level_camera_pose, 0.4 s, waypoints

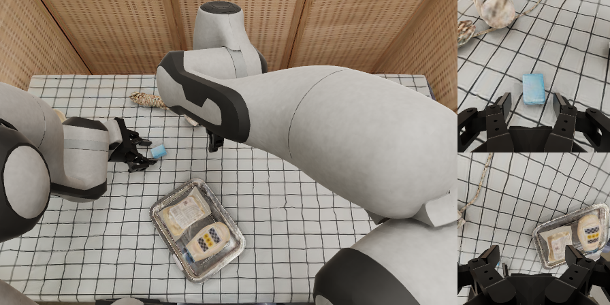R -53 684 320, -12 95 -28, 33 -23 -92, 85. L -243 847 341, 57 79 23, 38 0 -93, 54. Camera 874, 0 93 37, 100 0 0
R487671330488595472533477408085 L439712335557579523538500407054

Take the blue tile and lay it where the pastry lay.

L438710335557579523537500407057
